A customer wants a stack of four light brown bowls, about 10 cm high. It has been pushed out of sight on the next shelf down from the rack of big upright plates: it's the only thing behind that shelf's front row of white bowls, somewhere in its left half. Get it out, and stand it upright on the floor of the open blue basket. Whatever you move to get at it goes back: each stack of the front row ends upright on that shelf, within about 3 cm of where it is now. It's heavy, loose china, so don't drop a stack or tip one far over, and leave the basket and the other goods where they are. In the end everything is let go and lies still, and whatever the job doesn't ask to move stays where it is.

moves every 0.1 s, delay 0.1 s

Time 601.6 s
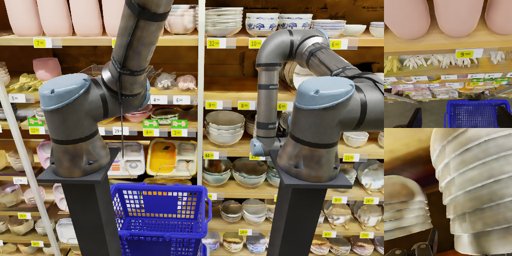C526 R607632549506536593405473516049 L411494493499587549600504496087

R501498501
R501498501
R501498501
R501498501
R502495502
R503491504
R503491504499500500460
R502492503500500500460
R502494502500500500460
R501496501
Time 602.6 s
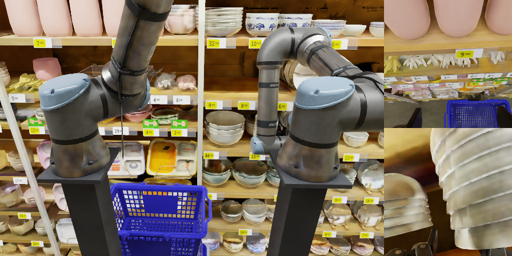C526 R607631550506537593405473517042 L411494493499587549600504496087

R501497501500500500464
R501497501500500500480
R500497501500500500488
R500497501500500500487
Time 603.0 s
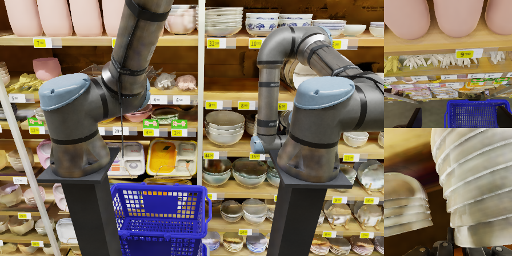C526 R608631550506537593405473517012 L411494493499587549600504496087

R500497501501500500487
R500497501
R500498501
R500498500
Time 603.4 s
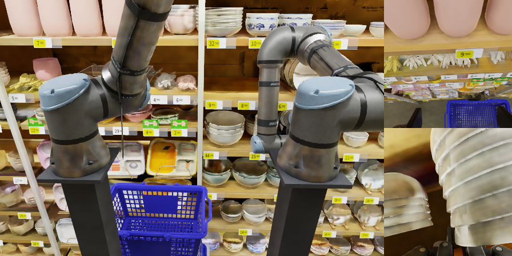C526 R608630550506537593405474517012 L411494493499587549600504496087

hold
hold
hold
hold
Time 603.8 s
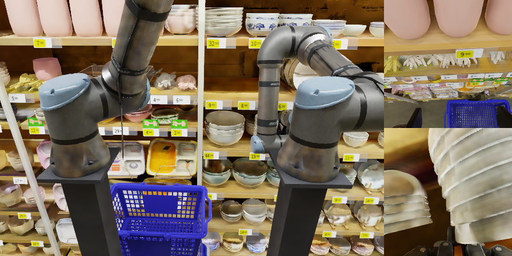C526 R608629551506536593405473516012 L411494493499587549600504496087

R500502499
R500502499
R500502500
R500502500
R500502500
R503502499
R506502498
R512502497
R516501496
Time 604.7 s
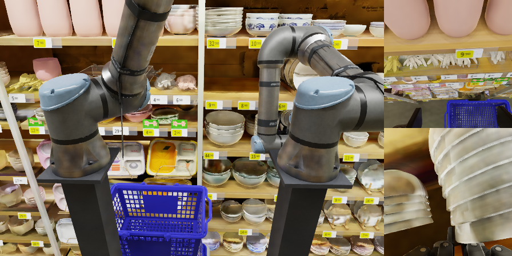C526 R608630550506536593405473517011 L411494493499587549600504496087

R520501495
R518500496
R519499496
R520499495
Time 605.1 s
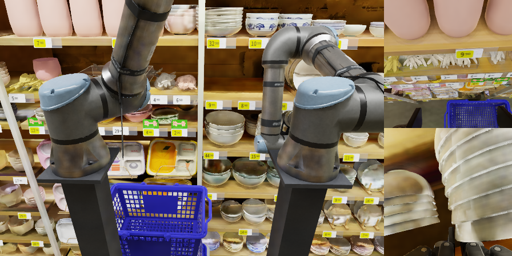C526 R612630549506536593405473516010 L411494493499587549600504496087

R522499495
R524499495
R522499495
R523499495
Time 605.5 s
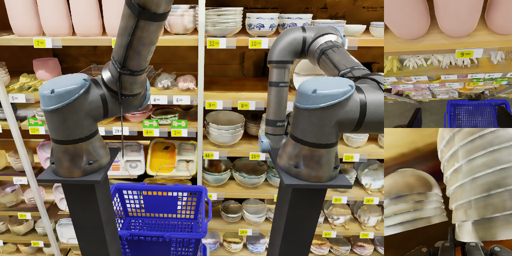C526 R617630548506537593405473516009 L411494493499587549600504496087

R523498495
R524498495
R525498495
R523498496
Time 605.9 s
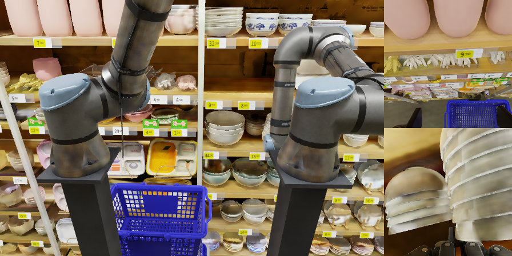C526 R622631546506537593405473516009 L411494493499587549600504496087

R524498496
R524497496
R524497496
R525497496
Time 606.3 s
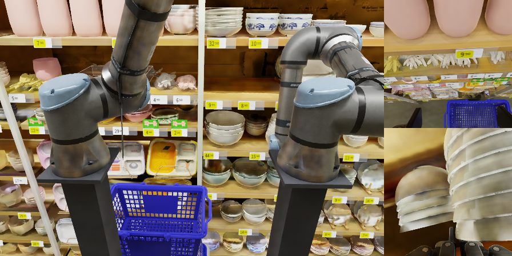C526 R628631545506537593405473517008 L411494493499587549600504496087

R524496496
R523496496
R522496496
R521496497
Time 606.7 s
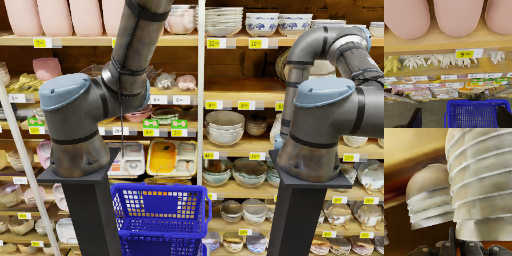C526 R633631544506537593405473517008 L411494493499587549600504496087

R520496497
R518496498
R517496498
R515496498
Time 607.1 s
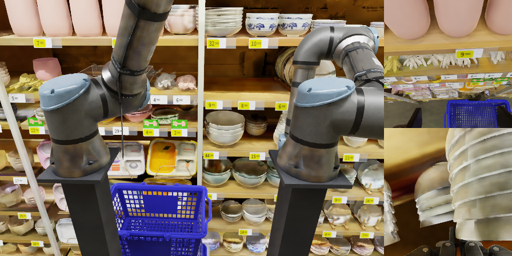C526 R638631542506537593405473517008 L411494493499587549600504496087

R512496499
R511496499
R510496499
R510496499
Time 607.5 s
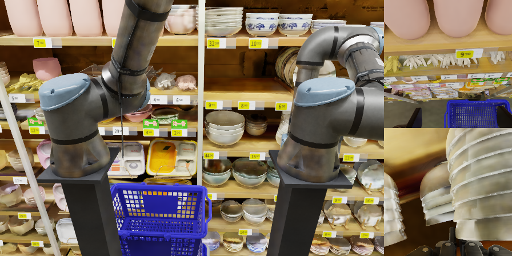C526 R641631542506537593405473517008 L411494493499587549600504496087

R510496499
R509496500
R508496500
R508496500
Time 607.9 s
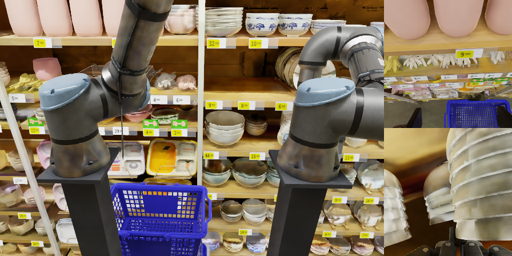C526 R643631541506537593405473517008 L411494493499587549600504496087

R507496500
R507496500
R506496500
R506495500
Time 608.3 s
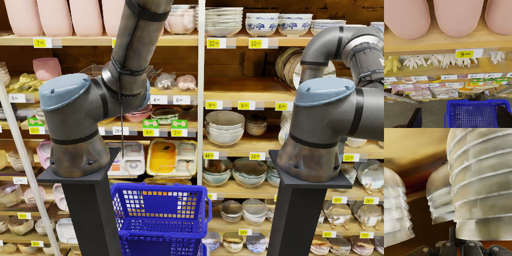C526 R644631541506537593405473517008 L411494493499587549600504496087

R506495501
R505495501
R505495501
R505496501
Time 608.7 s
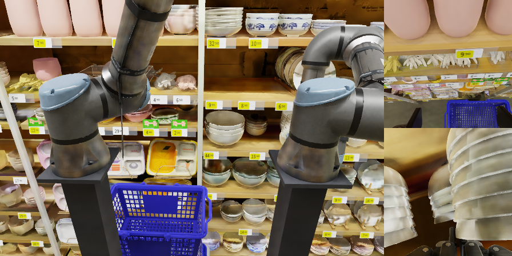C526 R645631540506537593405473517007 L411494493499587549600504496087

R505496501
R505496501
R505496500
R505496500
